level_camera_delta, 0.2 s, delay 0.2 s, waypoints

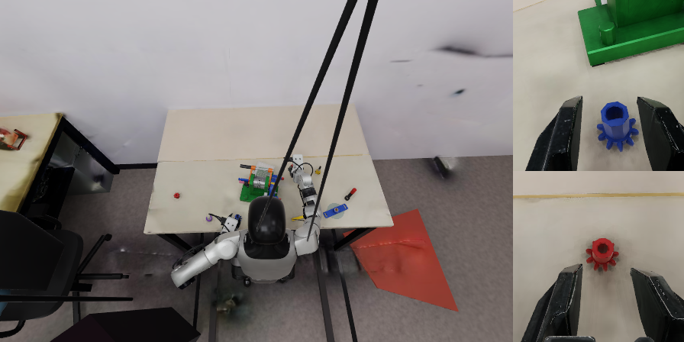R 189 1066 618, -3 70 71, 100 0 4, 33. L -112 1047 340, 28 39 88, 92 16 -36, 36. Camera 1119, -1 87 49, 100 1 0

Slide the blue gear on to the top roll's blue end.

R500500499500500499499 L500524488484489488501
